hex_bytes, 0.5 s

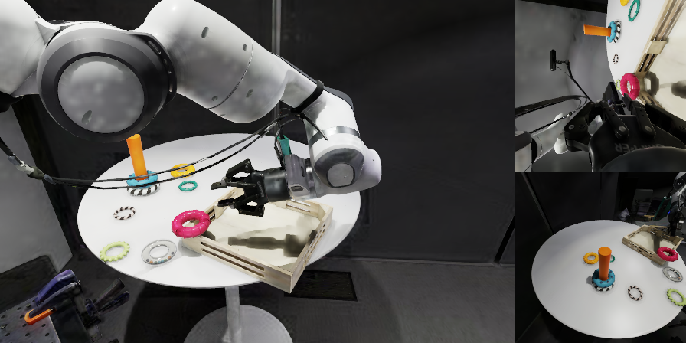R -90 374 582, -96 26 12, 25 97 -6, 44. Camera 528, 0 48 88, 100 1 0

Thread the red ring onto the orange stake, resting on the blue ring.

7FD9928967FE805808612
